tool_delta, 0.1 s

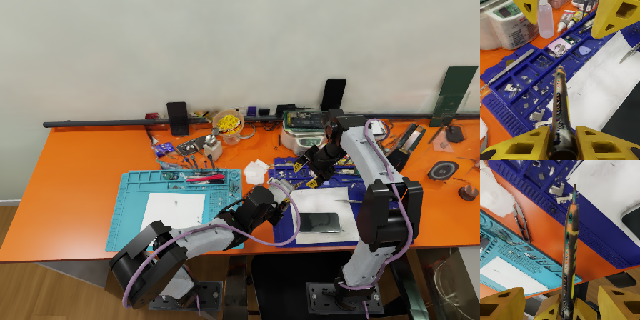R 179 781 433, -45 89 -6, 63 28 -72, 46. L 111 810 377, 62 48 62, 69 2 -72, 16. Camera 937, -2 84 54, 100 2 0

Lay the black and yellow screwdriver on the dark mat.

R495497526501498502492 L530499510505512496484
